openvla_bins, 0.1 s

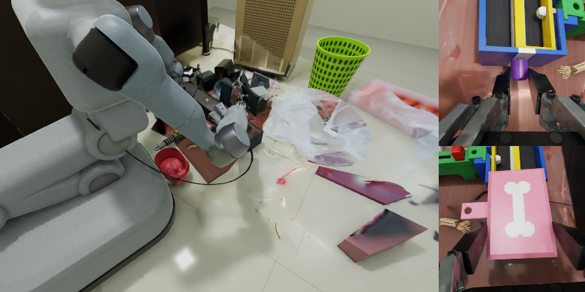R -53 -82 1196, -43 18 89, 72 -52 45, 75. L -194 -172 1321, 24 94 22, -72 33 -61, 19. Camera 893, 0 -68 -74

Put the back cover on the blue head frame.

126 126 129 128 129 127 86 129 128 128 128 128 128 0
